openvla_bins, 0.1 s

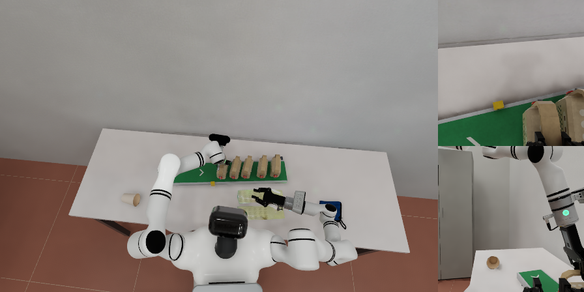R 169 223 1191, -94 -23 25, 32 -84 45, 26. L 19 89 1351, 9 17 98, 98 17 -12, 22. Camera 1398, -2 -49 -87

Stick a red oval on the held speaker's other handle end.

128 128 128 128 128 128 111 128 128 131 128 128 128 2
